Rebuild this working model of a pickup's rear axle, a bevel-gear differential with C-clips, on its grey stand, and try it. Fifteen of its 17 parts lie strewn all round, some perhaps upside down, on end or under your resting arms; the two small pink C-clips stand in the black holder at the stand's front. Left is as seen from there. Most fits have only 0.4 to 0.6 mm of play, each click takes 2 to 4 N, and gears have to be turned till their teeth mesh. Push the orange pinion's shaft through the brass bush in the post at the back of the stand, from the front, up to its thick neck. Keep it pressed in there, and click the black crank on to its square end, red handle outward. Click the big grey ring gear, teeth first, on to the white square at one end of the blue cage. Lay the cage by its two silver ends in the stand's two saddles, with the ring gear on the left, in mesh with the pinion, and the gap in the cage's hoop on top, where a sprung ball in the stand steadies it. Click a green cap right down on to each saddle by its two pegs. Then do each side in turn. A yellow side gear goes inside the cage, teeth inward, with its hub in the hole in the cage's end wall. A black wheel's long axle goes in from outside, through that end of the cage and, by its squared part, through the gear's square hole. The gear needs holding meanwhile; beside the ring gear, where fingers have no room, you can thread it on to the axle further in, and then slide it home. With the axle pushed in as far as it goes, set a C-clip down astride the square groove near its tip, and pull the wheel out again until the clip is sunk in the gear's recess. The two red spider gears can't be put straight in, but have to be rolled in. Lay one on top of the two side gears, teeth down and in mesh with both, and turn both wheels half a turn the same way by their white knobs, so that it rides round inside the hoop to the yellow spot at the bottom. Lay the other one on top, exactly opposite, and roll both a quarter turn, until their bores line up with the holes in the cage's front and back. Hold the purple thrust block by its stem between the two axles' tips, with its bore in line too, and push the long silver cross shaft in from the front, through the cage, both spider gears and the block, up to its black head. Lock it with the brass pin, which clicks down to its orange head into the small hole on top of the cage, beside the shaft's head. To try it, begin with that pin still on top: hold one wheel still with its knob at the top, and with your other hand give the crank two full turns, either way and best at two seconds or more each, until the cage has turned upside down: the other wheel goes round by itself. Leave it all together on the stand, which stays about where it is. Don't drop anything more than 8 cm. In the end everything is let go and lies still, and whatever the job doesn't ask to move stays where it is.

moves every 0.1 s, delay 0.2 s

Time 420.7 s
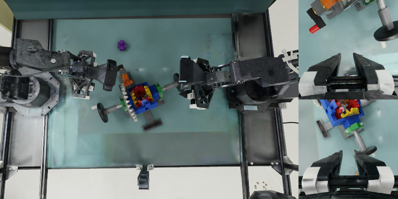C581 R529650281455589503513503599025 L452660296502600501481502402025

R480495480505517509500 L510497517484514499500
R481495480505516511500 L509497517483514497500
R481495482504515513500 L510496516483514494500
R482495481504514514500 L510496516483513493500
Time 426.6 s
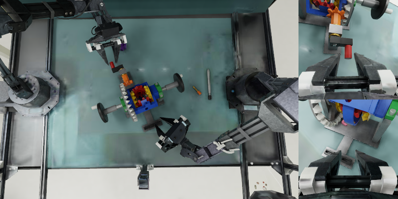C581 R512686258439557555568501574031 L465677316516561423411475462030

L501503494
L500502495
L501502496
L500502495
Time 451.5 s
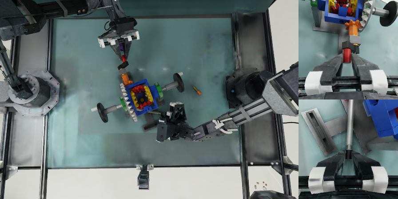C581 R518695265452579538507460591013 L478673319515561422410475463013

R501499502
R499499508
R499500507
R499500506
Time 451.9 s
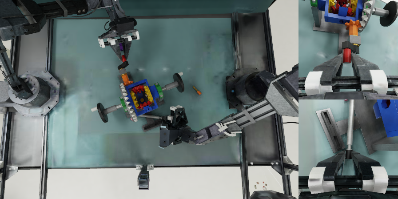C581 R518695262450579535502460592013 L478673319515561422410475463013

R500500504
R500500502
hold
hold
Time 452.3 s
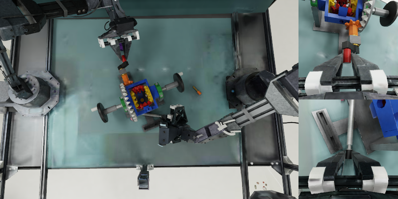C581 R518694263451579536504460592013 L478673319515561422410475463013

hold
R500498499500500498490
R500496497500499496490
R498495495499498496490
R497494493498498496490
R497495492498496495490
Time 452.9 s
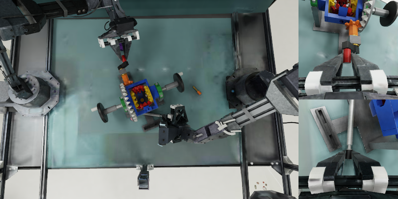C581 R519694263454581536502460592013 L478673319515561422410475463013

R496495491499495495490
R496497490499495496490
R497498489499495498490
R496498491499496500490
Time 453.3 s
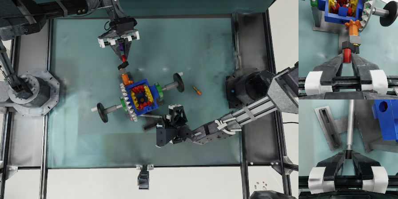C581 R519693262458584534496461592013 L478673319515561422410475463013

R496498493
R496499494
R496498494
R496498494
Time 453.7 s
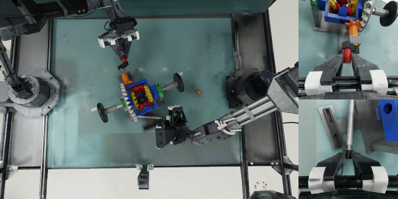C581 R519693261458584533494461592013 L478673319515561422410475463013

R497499495
R497499496
R499499496
R499500497
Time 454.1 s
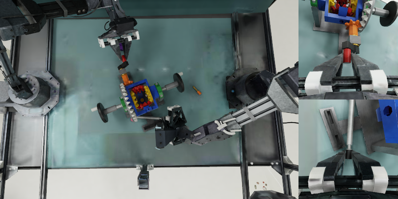C581 R518693261457584532493461592013 L478673319515561422410475463013

hold
hold
hold
hold
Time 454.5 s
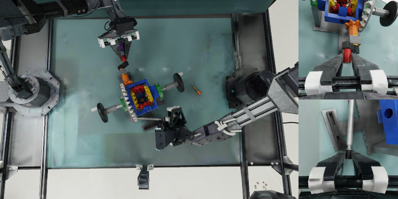C581 R518692260456584532493462592013 L478673319515561422410475463013

R514495500
R529490500
R533487500
R537490500498505501490
R541494501496509502490
R530497501497507502490
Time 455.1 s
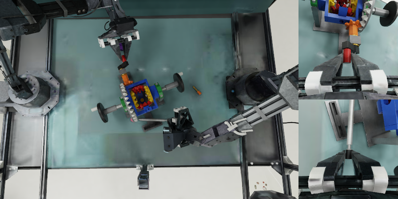C581 R528689258456584531495463593013 L478673319515561422410475463013

R521500499497509502490
R517502500497513503490
R517503498495517505490
R517503496494519506490
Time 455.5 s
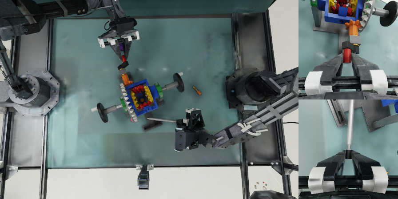C581 R534688257456584532506467594013 L478673319515561422410475463013

R517505496495520506490
R517507496495521506490
R516507495495521506490
R514507495495521506490
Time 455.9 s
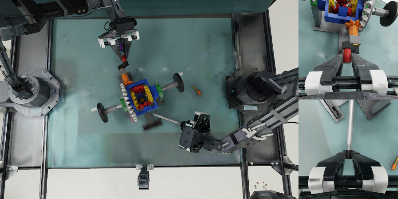C581 R539688254457583536532477592013 L478673319515561422410475463013

R513506493495521506490
R513506493495521506490
R513506494495520506490
R513506495495518506490
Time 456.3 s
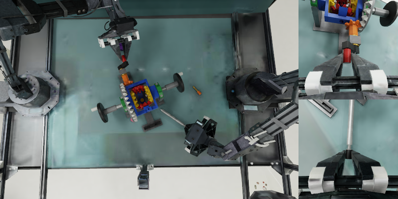C581 R543690251459582540556489582013 L478673319515561422410475463013

R509505499498512503490
R506506500499508502490
R504508501500506501490
R505509501500506501490
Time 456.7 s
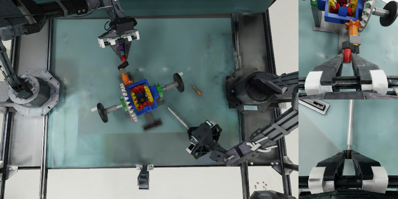C581 R546691249461582541569497572013 L478673319515561422410475463013

R505510501500506501490
R505510501499506501490
R504510501499506501490
R503507502500504500490
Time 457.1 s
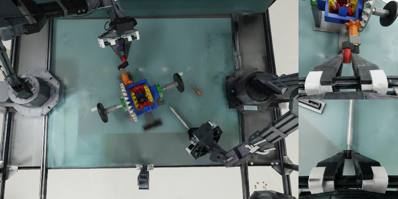C581 R547694248462582542575500567013 L478673319515561422410475463013

R503505502
R502503503
R502502503
R503502503
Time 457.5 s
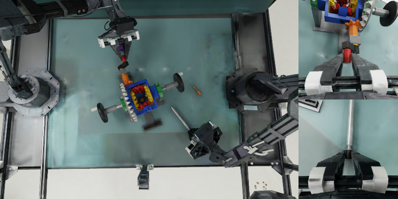C581 R547695248463582543576501565013 L478673319515561422410475463013

R502502503
R502502503
R502502503
R501501502
R501501502
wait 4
R501502501
R501504501
R501506501
R499506500
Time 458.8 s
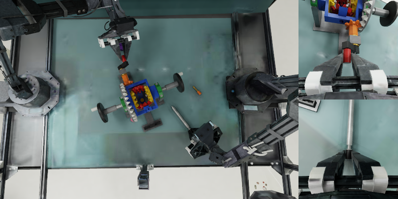C581 R548696248463582544577500564013 L478673319515561422410475463013

R499506500
R499506500
R500504500
hold
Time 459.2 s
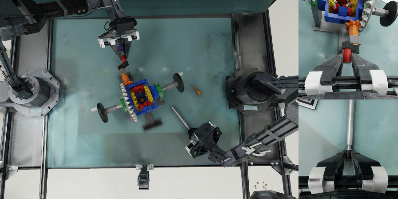C581 R548698248463582544577500564013 L478673319515561422410475463013

hold
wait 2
R501500500
R501500500500501500514
R501500500500501500514
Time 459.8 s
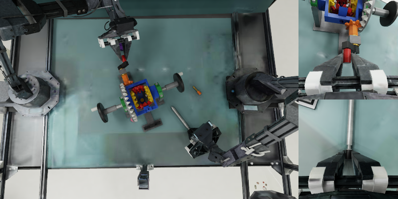C581 R548698248463582544576500564014 L478673319515561422410475463013

R501500501500500500510
hold
hold
hold
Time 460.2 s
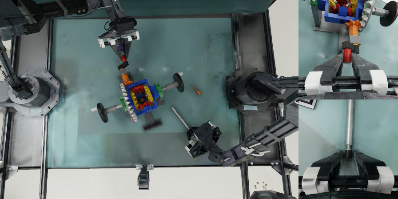C581 R548698248463582544576500564025 L478673319515561422410475463013

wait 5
R497484500
R494469500
R479471501502498503500
R464480503503498505500
R465490503503498505500
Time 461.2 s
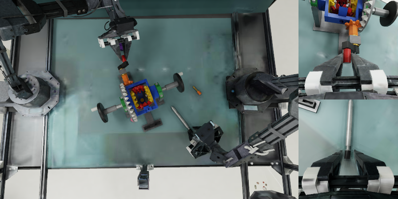C581 R545691248461581544575500566025 L478673319515561422410475463013

R462495505504497505500
R459498504505496505500
R457499504505496506500
R455499505505496506505
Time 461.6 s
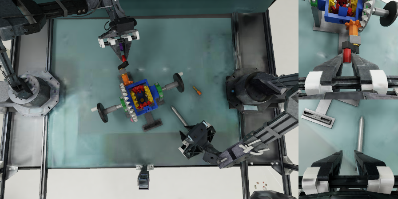C581 R535689250455577546572501569025 L478673319515561422410475463013

R453498504505495506505
R455498504505495506500
R455499504505496506500
R454498504505495506500
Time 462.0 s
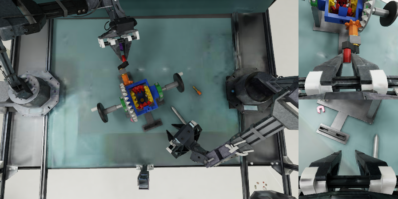C581 R521688251448571548568501573030 L478673319515561422410475463013

R455498505505496506500
R455498505505496506500
R457498505505496506500
R461498505504496505500
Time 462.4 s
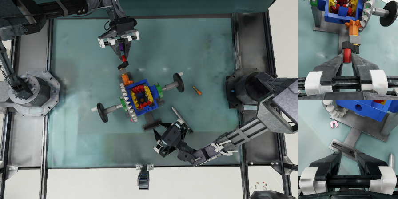C581 R507688253441564549564501576030 L478673319515561422410475463013

R470498504503497504500
R475500504502498503500
R479504505
R481505506
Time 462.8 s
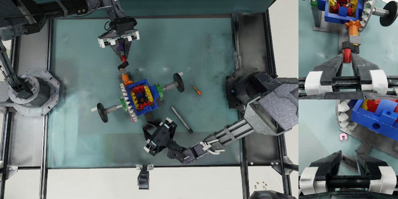C581 R497689254436559549561500579030 L478673319515561422410475463013

R484504506500500502500
R485502505
R486502504
R487502504500500502500
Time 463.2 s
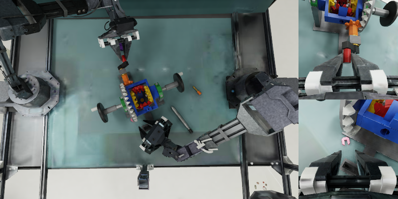C581 R494691255436559549560500580030 L478673319515561422410475463013

R487502505
R488501505
R490499503
R492497502
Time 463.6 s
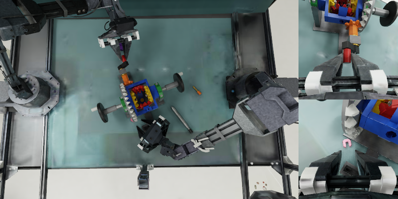C581 R492693256435558549560500580030 L478673319515561422410475463013

R493497501
R493498502
R493497501
R495498503
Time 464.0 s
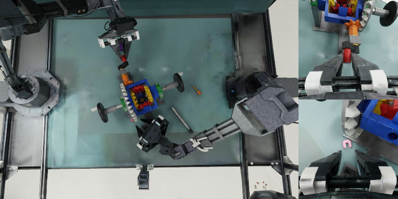C581 R491693256435558549560500580030 L478673319515561422410475463013

R497499501
hold
hold
hold
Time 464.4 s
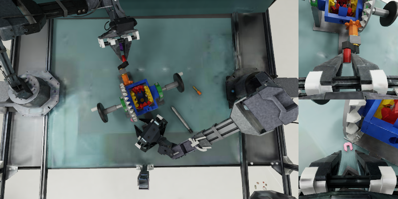C581 R490693257435558549560501580030 L478673319515561422410475463013

hold
R498502501
R496504503501500500500
R496505504
R496504505
R495505505
R495504504
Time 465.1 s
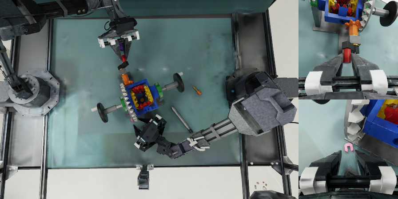C581 R489694258434557549560500580030 L478673319515561422410475463013

R495505505501500500500
R495505505
R495504504
R496503503
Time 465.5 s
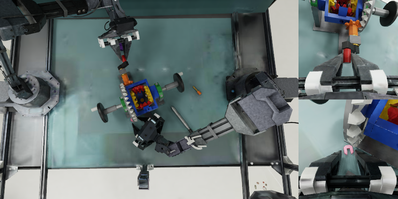C581 R487696259434557550560500580030 L478673319515561422410475463013

R497503503
R497502503
R497502502
R497502503
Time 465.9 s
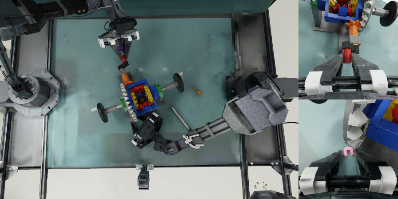C581 R486697260434557550560500580030 L478673319515561422410475463013

R497503503
R497501502
hold
hold
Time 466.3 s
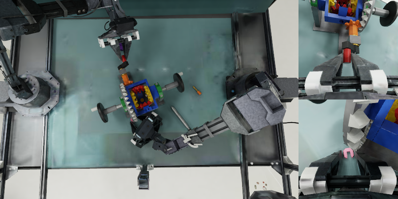C581 R485697261434557550560500580030 L478673319515561422410475463013

hold
hold
hold
R501501501
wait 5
R501501501501500500494
R501501501501500500494
hold
hold
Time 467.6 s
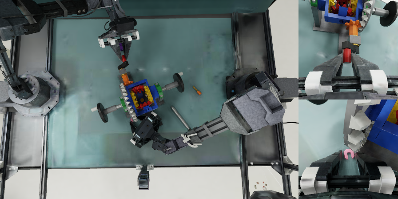C581 R485697261434556550560500580025 L478673319515561422410475463013

hold
hold
R501500500500500500494
R501500500500500500494
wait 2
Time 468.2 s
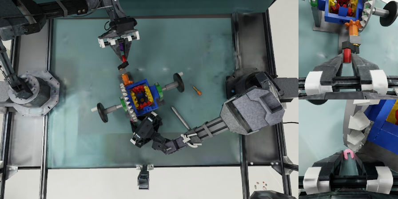C581 R485697261434556550560500580022 L478673319515561422410475463013

hold
R500500500500500500490
hold
hold
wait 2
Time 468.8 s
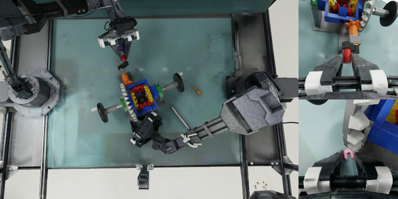C581 R485697261434556550560500580022 L478673319515561422410475463013

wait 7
R502499498
R504498497
R506498496
R507497494
R506495493
R507494491
R509491488
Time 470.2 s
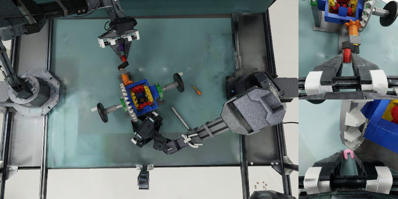C581 R487697261435556551561499579022 L478673319515561422410475463013

R511488485
R513485484
R512481483
R511477484499499503490
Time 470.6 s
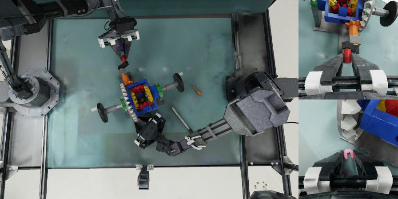C581 R491697259436557551561498579022 L478673319515561422410475463013

R510477486
R510477485
R510478484
R506482489
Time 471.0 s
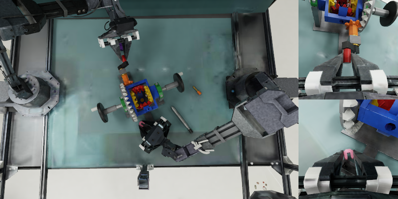C581 R496693254435557551561498579022 L478673319515561422410475463013

R502486493
R499489495
R498489496
R498489496
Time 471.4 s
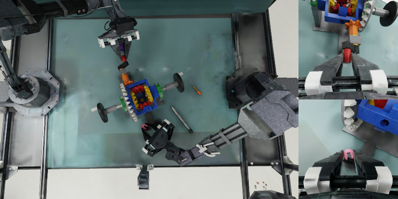C581 R497691253435557551561499579022 L478673319515561422410475463013

R497489495
R498491496
R499495497
R499496497
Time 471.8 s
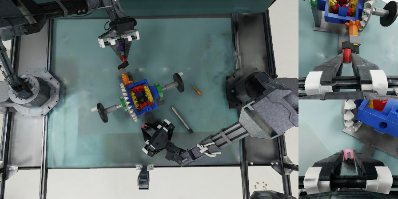C581 R497689253435556551561500579022 L478673319515561422410475463013

R499498499
R498498499
hold
hold
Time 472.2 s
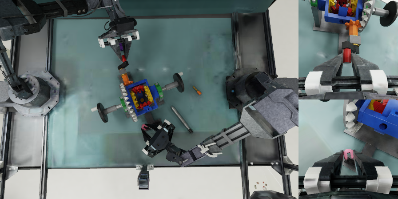C581 R497688252434556550561500580022 L478673319515561422410475463013

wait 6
L501499501
L500500501500500500514
L500500501500500500514
L500500501500500500510
hold
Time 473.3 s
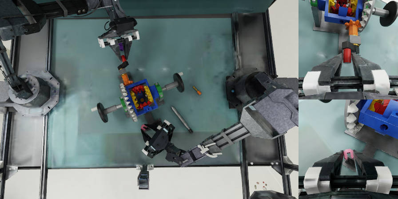C581 R497688252434556550561500580022 L477673319515561422410475463026

hold
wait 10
R514499494502501502490 L498492509
R527497488505503505490 L496482519
R534497483507503506490 L495480524
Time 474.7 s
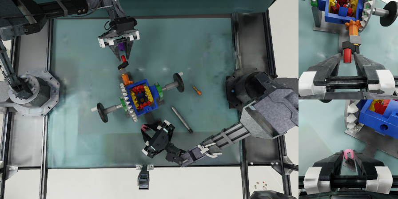C581 R497688252434555551561500579022 L478672320515561422410475464027

R538497481508503507490 L497477513
R539499484509505507490 L499474498500499500500
R537501487509505506490 L501473489500499500500
R537501487509505506490 L511471479499495502500
